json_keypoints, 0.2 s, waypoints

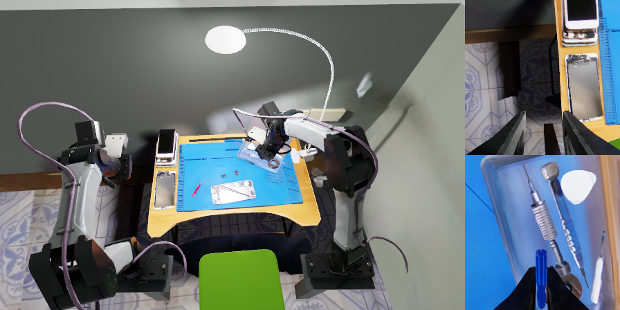R 385 -104 53, 14 17 -97, 79 -61 0, 9. L 252 350 177, 45 -3 -89, -1 -100 2, 30. Camera -179 45 891, 56 -3 -83, -2 -100 3
{"right": {"points": [368.1, -124.8, 169.7, 373.6, -95.1, 52.7, 396.2, -112.6, 52.8]}, "left": {"points": [198.1, 353.1, 283.7, 252.2, 325.3, 177.4, 252.6, 374.9, 176.2]}}

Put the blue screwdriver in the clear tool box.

{"right": {"points": [367.9, -124.1, 166.3, 375.3, -96.0, 49.3, 393.8, -110.5, 49.3]}, "left": {"points": [198.1, 353.2, 283.7, 252.2, 325.0, 177.4, 252.6, 375.0, 176.2]}}
